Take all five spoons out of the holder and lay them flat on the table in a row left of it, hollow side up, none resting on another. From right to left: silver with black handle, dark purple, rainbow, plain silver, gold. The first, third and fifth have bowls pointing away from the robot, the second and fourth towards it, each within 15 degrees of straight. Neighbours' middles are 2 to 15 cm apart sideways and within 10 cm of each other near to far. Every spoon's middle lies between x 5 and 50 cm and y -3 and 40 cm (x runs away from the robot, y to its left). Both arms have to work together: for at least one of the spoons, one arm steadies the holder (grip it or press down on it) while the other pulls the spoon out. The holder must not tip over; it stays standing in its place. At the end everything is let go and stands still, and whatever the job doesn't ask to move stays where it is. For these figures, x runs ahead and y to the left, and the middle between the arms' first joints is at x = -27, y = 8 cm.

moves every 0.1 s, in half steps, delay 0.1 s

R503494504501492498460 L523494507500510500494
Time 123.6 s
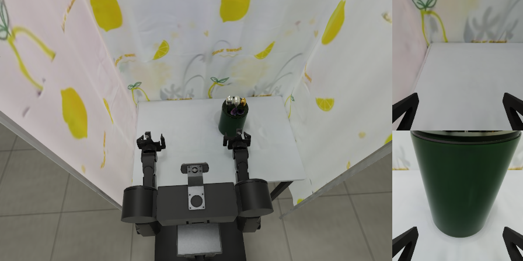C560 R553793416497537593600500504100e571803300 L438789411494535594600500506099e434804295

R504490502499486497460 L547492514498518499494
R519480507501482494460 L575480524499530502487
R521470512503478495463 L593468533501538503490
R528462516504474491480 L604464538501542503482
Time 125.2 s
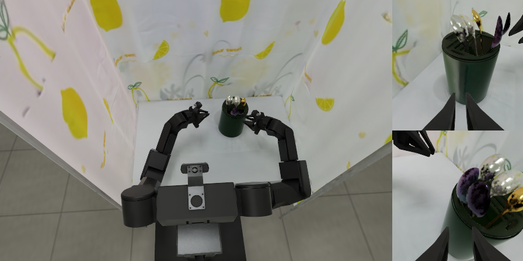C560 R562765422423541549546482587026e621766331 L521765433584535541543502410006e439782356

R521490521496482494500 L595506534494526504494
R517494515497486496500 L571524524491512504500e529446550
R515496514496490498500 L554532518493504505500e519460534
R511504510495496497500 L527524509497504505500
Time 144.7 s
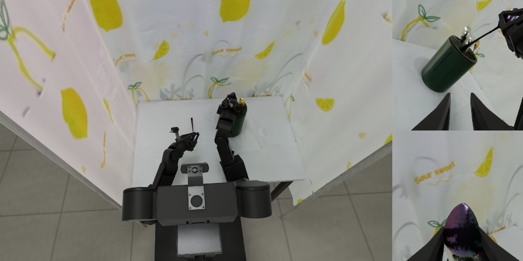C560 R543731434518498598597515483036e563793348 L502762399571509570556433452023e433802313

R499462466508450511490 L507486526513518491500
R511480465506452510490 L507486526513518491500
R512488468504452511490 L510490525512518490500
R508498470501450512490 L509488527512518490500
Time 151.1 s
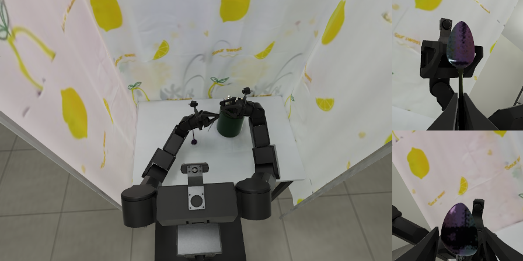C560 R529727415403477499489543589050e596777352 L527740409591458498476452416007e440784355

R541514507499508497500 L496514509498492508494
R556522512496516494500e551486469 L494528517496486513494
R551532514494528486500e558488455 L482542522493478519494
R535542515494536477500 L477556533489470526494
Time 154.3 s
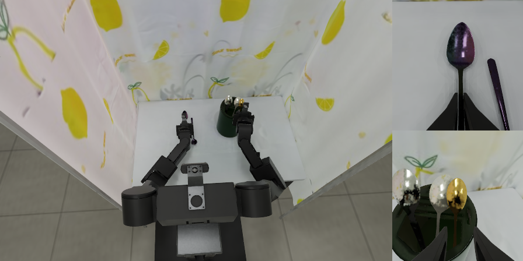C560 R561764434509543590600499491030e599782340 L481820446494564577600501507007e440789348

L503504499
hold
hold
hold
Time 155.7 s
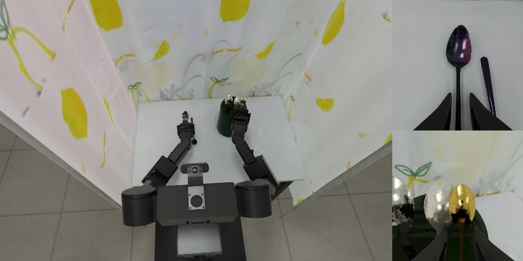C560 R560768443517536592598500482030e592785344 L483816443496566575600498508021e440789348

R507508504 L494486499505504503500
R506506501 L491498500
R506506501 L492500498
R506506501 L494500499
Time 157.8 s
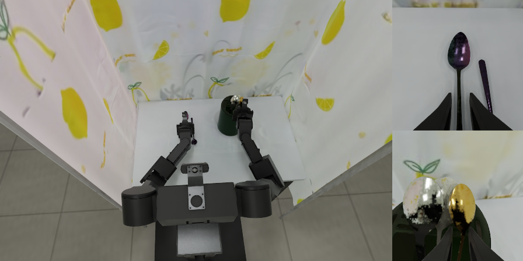C560 R561769445504538592600501496019e597782342 L482814443496565576600499506021e438789348

R501496498
R499496497
R496496498
R498498499
hold
R501500498500500500482
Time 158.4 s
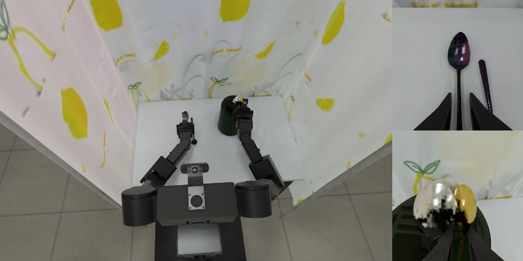C560 R561769445504537593600501496019e597782342 L482814443496565576600499506021e438789348

R501500498500500500482
R500500500500500500491
R500502500500500500492
R500500500500500500492
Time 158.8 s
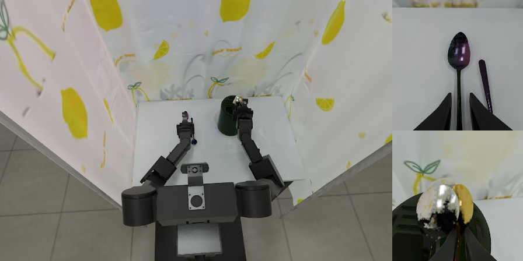C560 R561769445504537593600501496010e597783342 L482814443496565576600499506021e438789348

R501484489509500500492 L505496494504502497500
R504468479520500501492 L512492488506506492500
R504440475522500500492 L517488479508508488500
R510416480521502499492 L517482479512508486500
R508394488522500500492 L523476476515512483500
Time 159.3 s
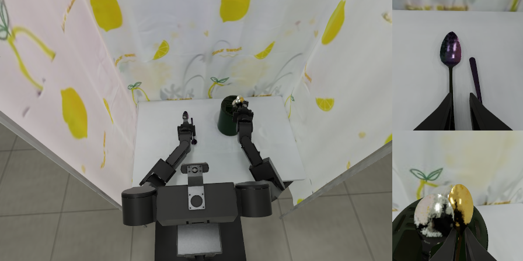C560 R561763442504528596600501496010e598783340 L487812439505559580600493499021e437791343

R504384491522500500492 L522472473516512481500
R504380487528502498492 L523470467518512478500
R504386479532500498492 L527466464521514475500
R501398462538494499492 L528464462521516475500
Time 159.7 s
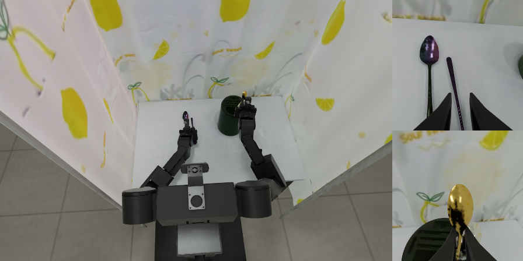C560 R561745439504513599600501496010e600781342 L495807432523546586597479485021e434795335

R500398451545490500492 L525466463521516477500
R486442446523470507492e530502457 L526464466521514477500
R472488453501452512492e546492443 L527466464521514477500
R487500458497452510492 L528468462521516475500
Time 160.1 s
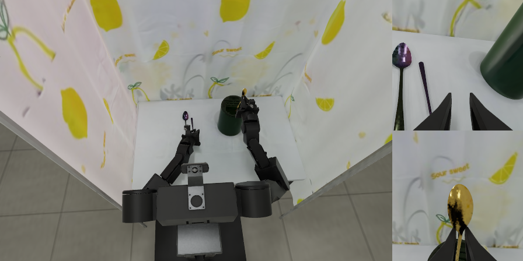C560 R556734431480497598598507520010e606779336 L503800424542526587589467468021e432798327

R489500463496452507492 L524470465521516477500
R491516469493454505492 L520472468520514478500
R488532474490452506492 L525470468521516477500
R496550485487454507492 L529472465520516478500
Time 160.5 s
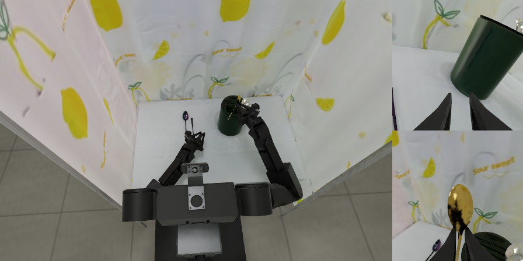C560 R547734421441496580579513559010e616774328 L511792415556502583576458449021e430799321

R499558488486456506492 L529478465519516480500
R496562489483456507492 L535482461518518478500
R492568489483454507492e506488514 L537488462517518479500
R487572491484452505492e497492530 L535494466515516483500
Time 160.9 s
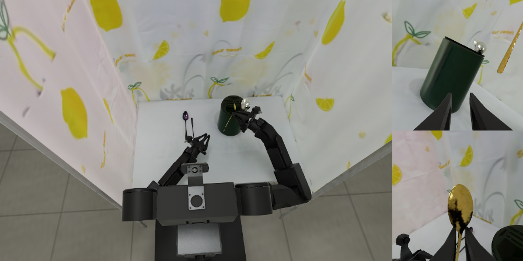C560 R543745413414497551549522584010e620769327 L517784407565477572560457433021e429800320

R485562495485454508492 L536492469515516483500
R482556496487454509492 L534490472513516482500
R479560494487452509492 L533490478512514484500
R478556500485460508492 L528488485512510488505
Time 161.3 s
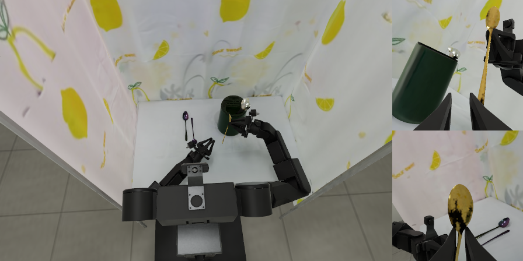C560 R539755407401494514512531594010e619767334 L523782398568460561546458422021e430800320

R479550503486466506492 L529484490512510490505
R482538500491472504492 L527482491510508489500
R482532505493480501492 L524488496508506493500e523502512
R488514505495490502492 L517492502504504496500
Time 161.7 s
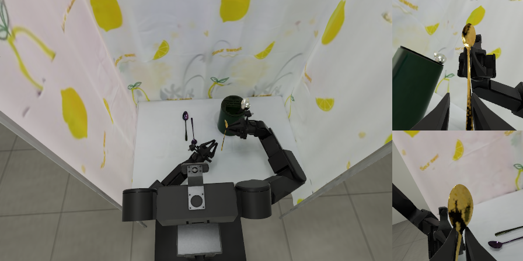C560 R536762405401491493490537593010e615765344 L527779394570452553537461416025e431800322

R493506510 L508494511
R496498509 L503496513
R495496506 L503496513
R495496506 L503494513
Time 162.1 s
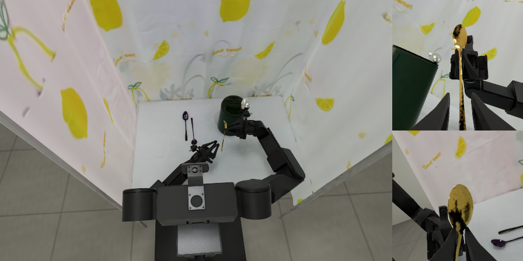C560 R536764405401491493490538592010e614764346 L528780394569451553537461416025e433800322

R495496506 L502492510
R496496504 L500492509
L499498506
hold
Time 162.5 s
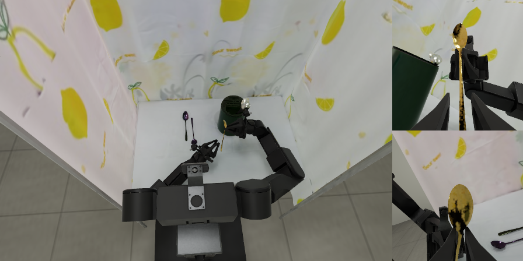C560 R535763406401491492490538592010e614764346 L528779395569451553537461416025e434800323

hold
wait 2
L514490507499494502500
L530480515498486504500
L537468512500490500500
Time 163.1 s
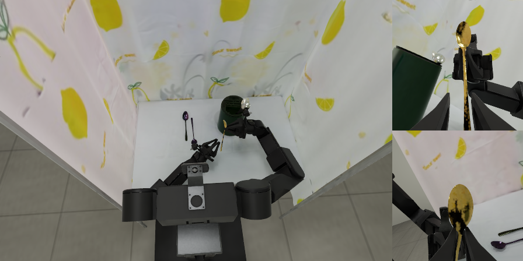C560 R535763406401491492489538592010e614764347 L530779398567453557543461418025e436800323

L532468507
L518480509
L514484512
L510492507
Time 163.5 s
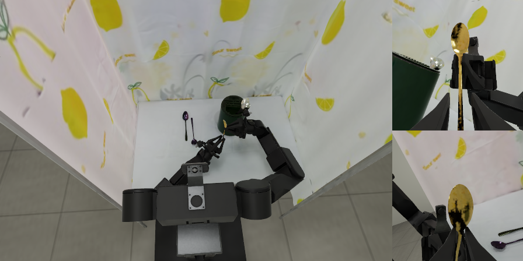C560 R535763406401491492489538592010e614764347 L535773400566452558543461418025e442801325

L504500502
L500506500
L500504500
L500504500
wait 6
L499502497502500501475
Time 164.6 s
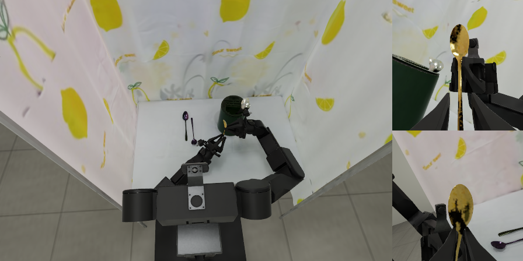C560 R535763406401491492489538592010e614764347 L536773400566452558543461418025e443800326

L501502498502500501475
L500502500500500500489
L500500500500500500495
L500500500500500500495
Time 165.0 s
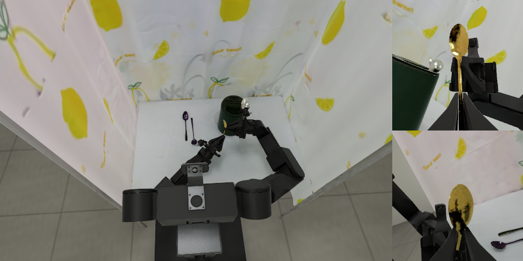C560 R535763406401491492489538592010e614764347 L536773400566452558543462418005e443800326

L500500500500500500495
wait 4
R500500500500500500516
R500500500500500500516
R500500500500500500513
hold
hold
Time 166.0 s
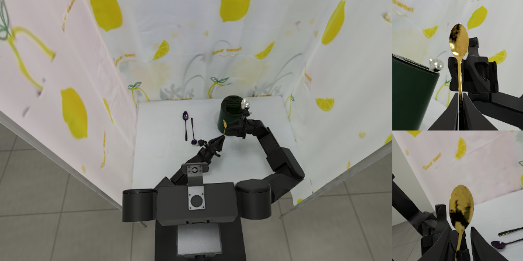C560 R535763406401491492489538592024e614764347 L536773400566452558543462418005e443800326

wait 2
R519502503 L486506502496496504495
R540504504501502498500 L472512506489492508495
R542498514515516487500 L450518506485488513495
R543488521529528477500 L429530512480482517495
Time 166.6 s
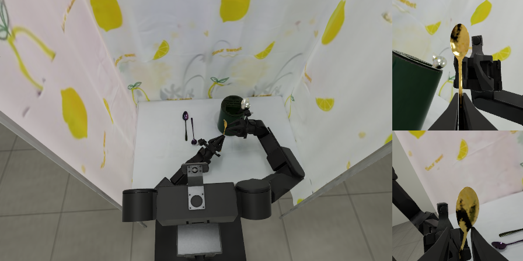C560 R538765407400496494493534594024e615764345 L533776402567461563549459423005e440801323

R534462521542534478500 L415534514478478522495
R516458512547534472500 L412530515475478523495
R508446511552532477500 L409526522475476523495
R498448508554530477500 L407528530474476525495
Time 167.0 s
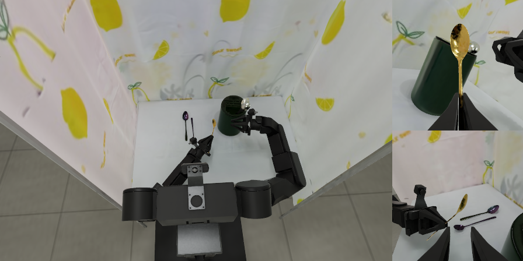C560 R544760414404516523523502597024e614769338 L517786408560489579569457442005e433801317

R503456508555528478500 L410526538476478526495
R513464506556524477500 L410526542478478527495
R521470512558520477500 L411526549479476525495
R526478515563516477500 L412518557481478524495
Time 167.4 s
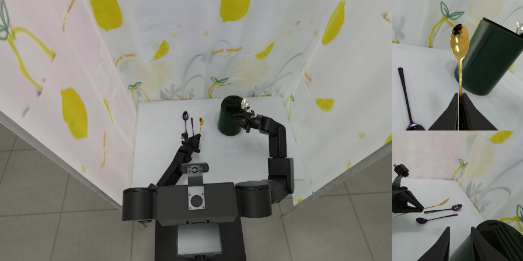C560 R546756418414522546535459584024e604780336 L499795416546518587585463463005e429800317

R532480520563512482500 L413520557479478525495
R536468522565510486500e483516489 L411530558477476529495e490486538
R544464520570506481500e597464443 L413536559476478526495e491486540
R547516494561500454500 L413540557474478525495
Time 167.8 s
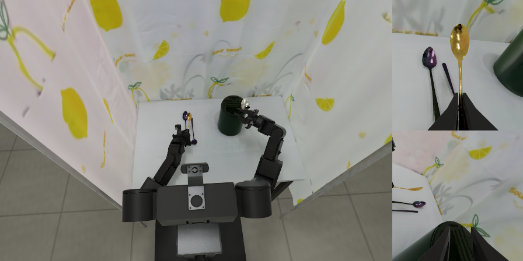C560 R553750426420503560535421550024e595786336 L484800427528540587595474481005e427797325

R541548503552498459500 L411536558475478528495
R530540506551492469500 L411536558475478528495
R545550518548496470500 L416540552479478525495
R560554523548498470500 L429544545479482523495
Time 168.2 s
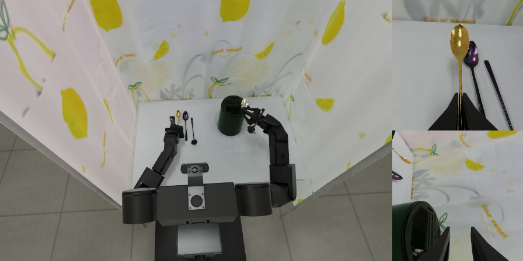C560 R560753427418495557511401507024e610779328 L468806438506558582600491499005e425793335

R559556525546496471500 L449552526483488516495
R560556528546498471500 L468552515490492511495
R563550531547500472500 L486550502493498505495
R561536535550498476500e493486546 L496542498
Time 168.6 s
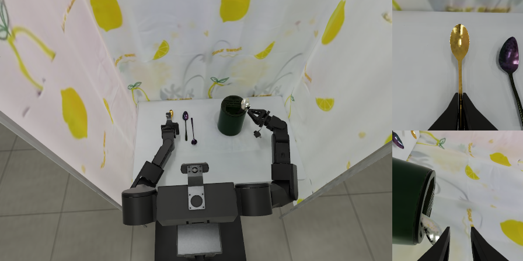C560 R570760431414491550490407465024e610778330 L459815443495564577600499507005e425790340

R549534536541498480500e492482552 L502528496
R543544535532500480500 L504528493
R517532529520500487500 L505526494
R497522530506502496500 L506526492
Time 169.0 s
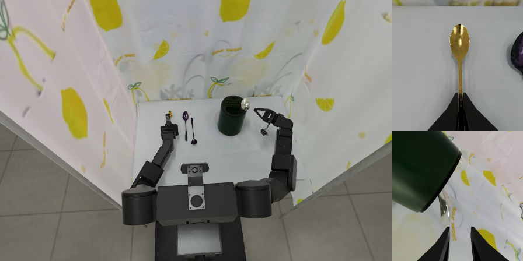C560 R577764436411488544480423439024e609775339 L458817444494563577600500507005e425790340

R489514513e503488513 L509522491
R495510506e510488503 L509518491
R504512497496500496500 L511514492
R517502497 L512514490
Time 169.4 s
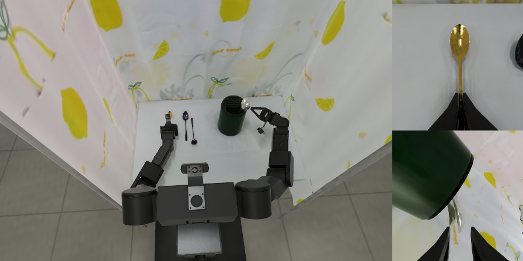C560 R573766438411487543481424437024e607774343 L458818444494563577600501507005e425790339

R515502496 L510514489
R511502496 L512514490
R508500497 L510512494
R505500498 L506506496
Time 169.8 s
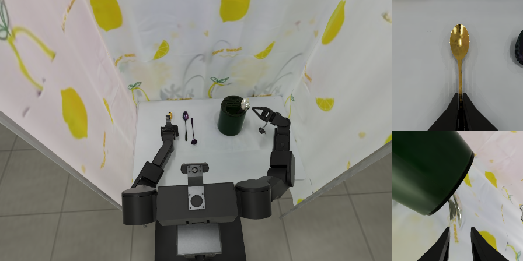C560 R575765438411488544480424438024e608774342 L459820443495564577600500507005e425791339

hold
hold
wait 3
R496502498505500507500 L500500500500500500516
R494502499510502516500 L500500500500500500516
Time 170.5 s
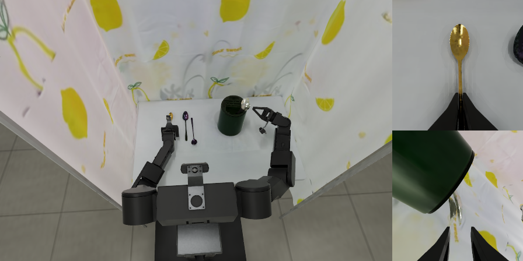C560 R575765438411488543479426436024e607774342 L459820443495564576600500506007e425791339

R493506501510504525500 L500500500500500500512
R484514501510502529500e470520512
R479514503510502529500e471516514 L500486496
R474520507506500523500 L500474491
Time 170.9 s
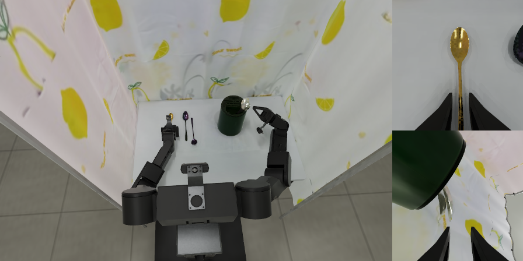C560 R575763437415469543489431429024e604776344 L459820442495565576600500506019e425791339

R462506513503498517500 L498462490
R456498521500498509500 L498454490
R462484517 L493466496
R467480517 L488484501
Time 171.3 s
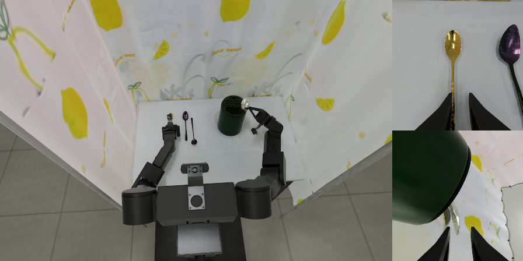C560 R571764439418462544494431428024e600778345 L462814440497565576600498505019e425791339

R473488509e497494510 L487496500
R478494505e499496506 L485496499
R486494502 L487496500
R494490504 L486496502
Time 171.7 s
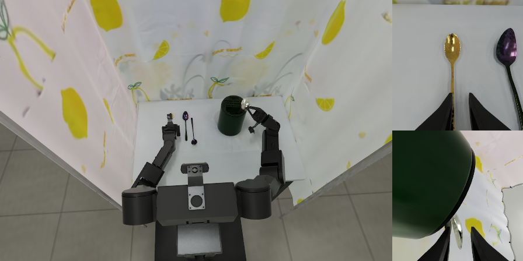C560 R568765440418463543494430428024e600778347 L462814440497565576600498505019e425791339

R494490504 L488498501
R494490504 L493498501
R495492502 L497498501
R496496500
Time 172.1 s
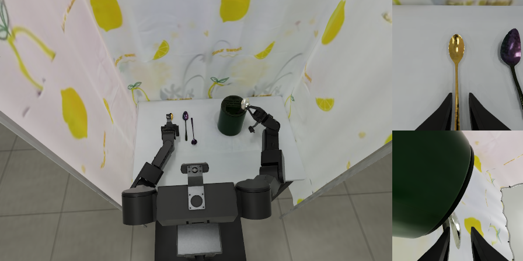C560 R568764440418462543495431428024e600777347 L460814440496565576600499506019e424791338

hold
hold
R496500500499500502488
R492498498499500502488
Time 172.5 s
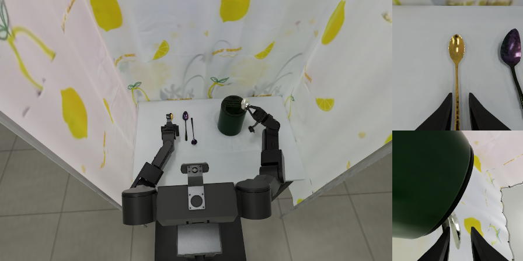C560 R568763440418461543495431428018e600777347 L460814440496565576600499506019e424791338

R491498496500500500483
R490500493501498498490
R491502496
R493504496
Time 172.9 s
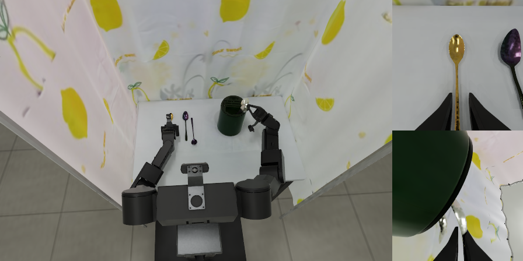C560 R568762441419460543495431428005e600777347 L460814440496565576600499506019e424791338

R494504495
R498490495 L507488499507500508500
R504474497 L516480499514498516500
R511454496 L539472493521502521500
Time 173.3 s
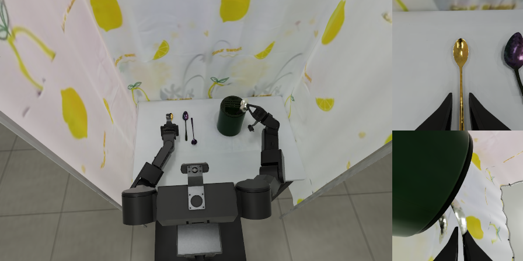C560 R566760441419460542496431428005e601777347 L459811441489559580599506508019e425791339

R522440495 L550470489525504526500
R525426495 L572464486528506529500
R527422495 L578456487532504534500
R529420496 L577458489533504537500
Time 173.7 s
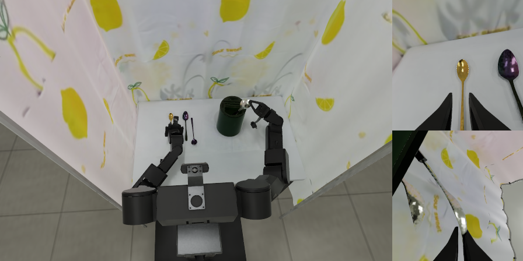C560 R569751441418463543496429430005e605774346 L466800439476533591594530514019e429792339

R530412499507502499496 L572464491531504537500
R530408499507502499496 L566468493530502539500
R530408497506502501496 L563462495533500541500
R510406494497510505496 L563458500532502538500
